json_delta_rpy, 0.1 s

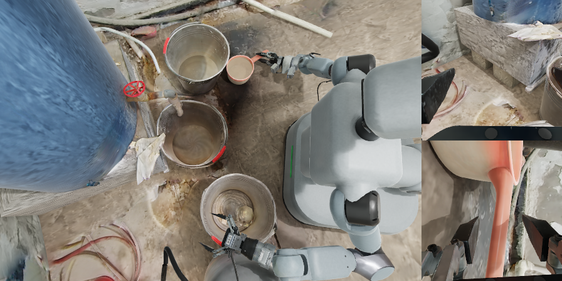R 224 -641 86, 92 -27 -29, 28 -8 96, 51. L 422 331 544, 93 -26 -27, -27 -96 -2, 101. Camera 408 255 1516, 3 -24 -97, -99 -11 0

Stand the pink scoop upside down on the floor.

{"right": {"position": {"x": 2.2, "y": -0.5, "z": -1.0}, "grip": 0.49}}
